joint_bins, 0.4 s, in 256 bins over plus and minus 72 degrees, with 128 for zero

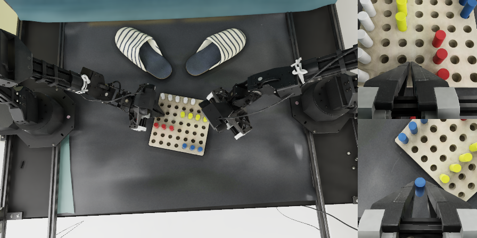R joints 3 -2 37 25 35 -44, -69 -99 99, -26 35 -90, 86 50 -5, 11. L joints 6 11 54 35 -25 -18, -11 75 30, -17 -72 -67, -97 24 0, 0. Camera -219 23 875, 22 -1 -98, -5 -100 0

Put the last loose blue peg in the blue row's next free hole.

149 144 126 174 65 116 0 128 129 128 127 127 130 0
